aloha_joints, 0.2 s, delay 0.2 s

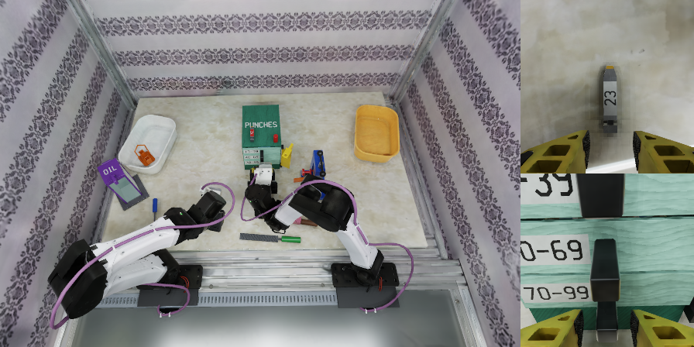R joints 59 126 52 55 56 17, 360 9 60, 98 1 -18, 0 -100 -1, 32. L joints -47 60 25 -29 -16 -30, 192 175 50, 50 -11 -86, -21 -98 0, 30. Camera -162 3 957, 49 1 -87, -1 -100 -2
[-0.815, 1.049, 0.441, -0.505, -0.278, -0.523, 0.32, 1.021, 2.199, 0.901, 0.960, 0.977, 0.304, 0.34]

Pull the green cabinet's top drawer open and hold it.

[-0.815, 1.049, 0.441, -0.505, -0.278, -0.523, 0.32, 1.018, 2.007, 0.908, 0.731, 0.967, 0.284, 0.35]
